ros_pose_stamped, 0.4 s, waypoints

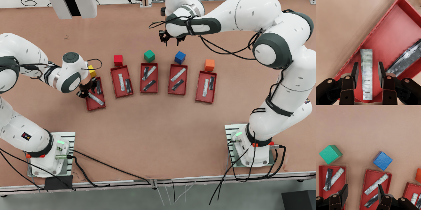R 489 -138 199, 0 0 -100, -1 -100 0, 57. L 298 332 25, -2 1 -100, 76 -64 -2, 36. Camera -308 -25 1214, 40 -2 -92, -5 -100 0
right_pose: {position: {x: 0.4886, y: -0.1382, z: 0.1992}, orientation: {x: 1.000, y: -0.006, z: 0.001, w: 0.001}}
right_gripper: {position: 0.0572}
left_pose: {position: {x: 0.2982, y: 0.3316, z: 0.0255}, orientation: {x: -0.907, y: -0.422, z: 0.005, w: 0.009}}
left_gripper: {position: 0.0357}

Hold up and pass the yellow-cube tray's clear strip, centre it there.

right_pose: {position: {x: 0.4892, y: -0.1377, z: 0.1997}, orientation: {x: 1.000, y: -0.006, z: -0.002, w: 0.001}}
right_gripper: {position: 0.0576}
left_pose: {position: {x: 0.2983, y: 0.3314, z: 0.0143}, orientation: {x: -0.905, y: -0.425, z: 0.004, w: 0.012}}
left_gripper: {position: 0.0355}
